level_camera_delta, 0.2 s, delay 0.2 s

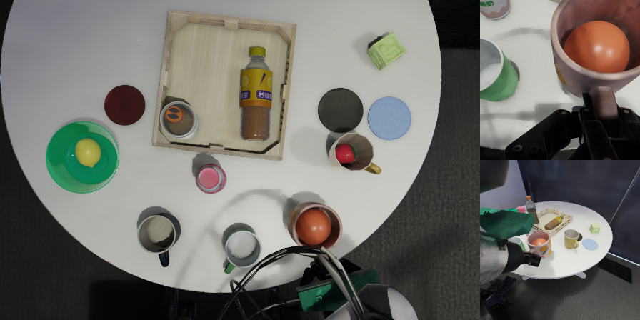R 173 975 -141, -14 82 56, 97 0 26, 19. Camera 1078, 1 100 5, 100 -1 0

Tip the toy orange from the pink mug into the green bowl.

R483484503497501505481
